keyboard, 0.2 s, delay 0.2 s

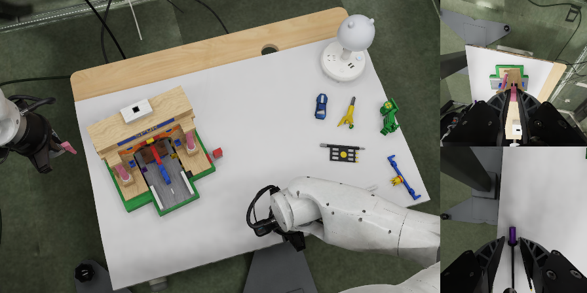R 149 1165 199, -3 100 0, -38 -1 92, 28. L -312 923 313, 24 97 11, -44 1 90, 9. Camera 1230, 0 95 32, 100 0 0

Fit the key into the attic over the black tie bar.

R> f6 x1 L> x9
